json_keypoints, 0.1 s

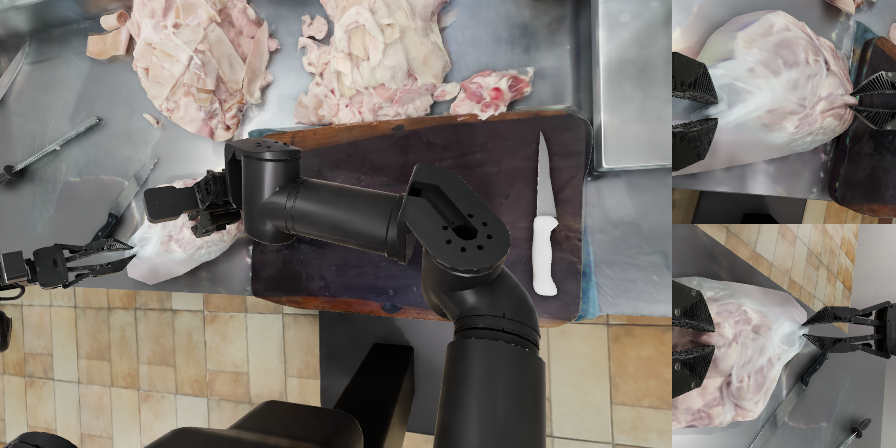R 302 285 104, -23 79 -57, 96 27 0, 13. L 236 466 94, 15 -56 -81, -96 -27 1, 14. Camera 300 -219 750, -1 30 -95, -2 -95 -30
{"right": {"points": [328.7, 190.5, 173.1, 285.5, 280.5, 104.4, 317.6, 289.6, 104.3]}, "left": {"points": [218.2, 533.3, 191.3, 219.9, 461.0, 94.0, 252.7, 470.1, 93.8]}}

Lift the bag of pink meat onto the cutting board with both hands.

{"right": {"points": [328.6, 189.3, 187.6, 291.8, 281.2, 119.1, 311.1, 286.7, 119.1]}, "left": {"points": [218.7, 532.5, 205.0, 227.4, 462.0, 107.8, 246.6, 467.3, 107.7]}}
